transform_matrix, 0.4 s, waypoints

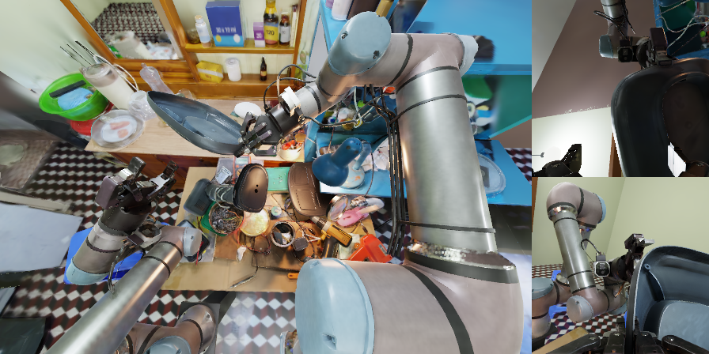R 521 71 461, -50 82 -27, 79 56 25, 8. L 464 227 502, 73 -56 40, 44 -7 -90, 88. Camera 305 -13 790, 41 3 -91, 3 -100 -2
right matrix: -0.359 0.788 -0.500 0.521 0.082 0.560 0.824 0.071 0.930 0.254 -0.266 0.461; gripper: 0.008
left matrix: -0.532 0.437 0.725 0.464 -0.824 -0.072 -0.562 0.227 -0.193 -0.897 0.398 0.502; gripper: 0.088

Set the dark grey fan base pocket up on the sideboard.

right matrix: -0.345 0.774 -0.531 0.507 0.023 0.573 0.819 0.067 0.938 0.270 -0.215 0.471; gripper: 0.000
left matrix: -0.572 0.477 0.667 0.475 -0.799 -0.143 -0.584 0.217 -0.184 -0.867 0.463 0.510
